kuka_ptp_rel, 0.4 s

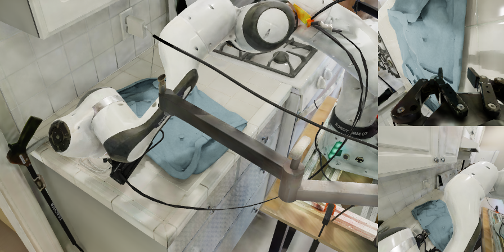R joints 26 63 36 -66 -56 77 81, 502 359 71, 1 -70 -71, 23 69 -68, 52. Camera -23 908 864, 39 -61 -69, -84 -54 0

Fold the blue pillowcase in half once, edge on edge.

PTP_REL {A1 -0.03, A2 -0.11, A3 -0.09, A4 -0.09, A5 0.14, A6 0.12, A7 -0.05}
GRIP(50.0)
